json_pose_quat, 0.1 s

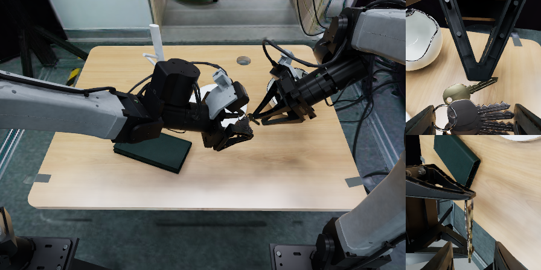R 264 -189 150, -14 77 -63, 13 -61 -78, 35. L 257 -146 132, 19 -89 -42, -97 -22 4, 63. Camera -60 -77 556, 56 3 -83, 3 -100 -2
{"right": {"position": [0.264, -0.189, 0.150], "rotation": [0.430, -0.898, -0.090, 0.035], "gripper": 0.035}, "left": {"position": [0.257, -0.146, 0.132], "rotation": [0.348, 0.667, -0.517, 0.409], "gripper": 0.063}}

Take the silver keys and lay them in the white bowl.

{"right": {"position": [0.262, -0.177, 0.144], "rotation": [0.431, -0.898, -0.080, 0.045], "gripper": 0.034}, "left": {"gripper": 0.060}}
